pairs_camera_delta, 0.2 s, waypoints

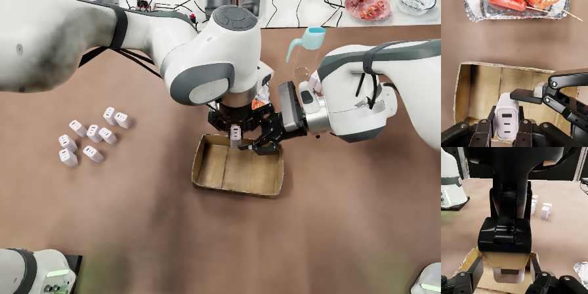R 57 -30 706, -88 21 42, 0 -90 45, 64. L 41 -36 705, 6 47 88, 100 0 -7, 29. Camera 782, -5 -46 -89

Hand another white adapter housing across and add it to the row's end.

R: position x=-9 y=-3 z=+8 rotation rx=-0.9 ry=+1.1 rz=+1.0 grip=+1 | L: position x=+0 y=+0 z=+0 rotation rx=+0.0 ry=+0.0 rz=-0.1 grip=-29
